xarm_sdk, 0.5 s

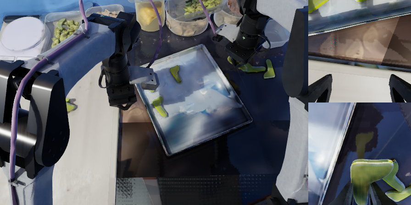R 422 -287 47, 0 0 -100, 59 -81 0, 17. L 364 57 56, -5 3 -100, -100 -5 4, 65. Camera -3 -3 688, 47 -3 -88, -15 -99 -5
right.set_servo_cartesian([422.3, -286.9, 46.8, -179.7, 0.0, 36.2])
right.set_gripper_position(161)
left.set_servo_cartesian([364.3, 57.3, 56.1, 177.5, 1.8, -87.4])
left.set_gripper_position(614)

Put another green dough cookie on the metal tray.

right.set_servo_cartesian([449.6, -236.8, 50.9, -179.5, 0.3, 31.7])
right.set_gripper_position(30)
left.set_servo_cartesian([385.2, 133.7, 75.3, 179.5, 0.4, -93.8])
left.set_gripper_position(510)
